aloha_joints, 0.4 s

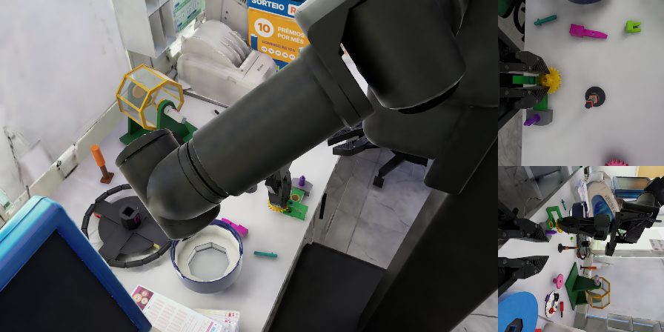R joints 21 -33 52 -42 5 -81 -20, 88 -142 73, 71 68 -17, 69 -72 0, 25. L joints -54 34 -111 -114 138 -4 71, 152 48 40, -17 1 -99, 1 -100 -1, 22. Camera -21 596 847, 27 -58 -77, -90 -43 0
[-0.947, 0.588, -1.940, -1.989, 2.410, -0.075, 1.230, 0.22, 0.360, -0.579, 0.916, -0.735, 0.083, -1.410, -0.342, 0.24]

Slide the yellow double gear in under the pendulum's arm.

[-0.946, 0.586, -1.942, -1.994, 2.409, -0.078, 1.231, 0.11, 0.360, -0.579, 0.916, -0.735, 0.083, -1.410, -0.342, 0.24]
